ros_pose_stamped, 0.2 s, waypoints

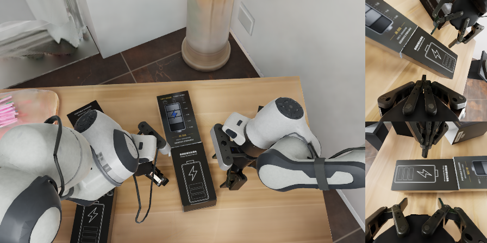R 435 -121 38, -9 41 -91, 98 19 -1, 87. L 409 37 46, -12 -49 -87, -74 -54 40, 0. Camera -31 -9 1274, 46 -1 -89, -2 -100 0
right_pose: {position: {x: 0.4352, y: -0.1212, z: 0.0383}, orientation: {x: -0.622, y: -0.753, z: -0.135, w: 0.170}}
right_gripper: {position: 0.0875}
left_pose: {position: {x: 0.4089, y: 0.0372, z: 0.0457}, orientation: {x: 0.876, y: -0.406, z: 0.051, w: 0.254}}
left_gripper: {position: 0.0000}

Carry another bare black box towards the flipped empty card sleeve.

right_pose: {position: {x: 0.4350, y: -0.1183, z: 0.0391}, orientation: {x: -0.622, y: -0.750, z: -0.137, w: 0.178}}
right_gripper: {position: 0.0876}
left_pose: {position: {x: 0.4101, y: 0.0363, z: 0.0438}, orientation: {x: 0.876, y: -0.405, z: 0.051, w: 0.257}}
left_gripper: {position: 0.0002}
